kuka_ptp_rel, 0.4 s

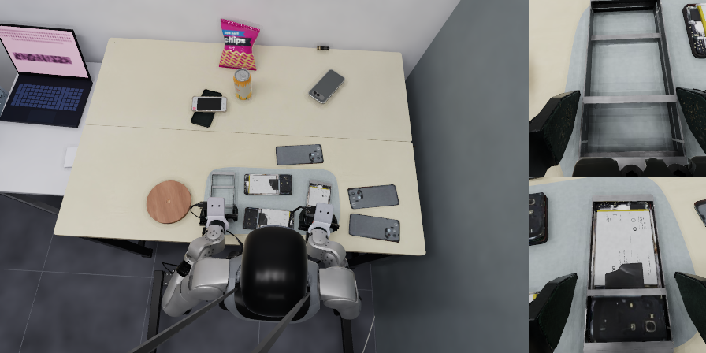R joints 6 -19 11 -50 59 59 -63, 223 -137 39, 75 -8 -65, -10 -99 0, 82. L joints 13 34 -6 -47 -56 49 44, 224 174 28, 76 6 -65, 7 -100 -1, 81. Camera -22 26 1009, 34 1 -94, 7 -100 1

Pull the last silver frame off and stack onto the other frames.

R: GRIP(81.8)
L: PTP_REL {A1 -13.84, A2 1.15, A3 -0.09, A4 1.02, A5 -12.82, A6 11.32, A7 5.34}
L: GRIP(81.8)
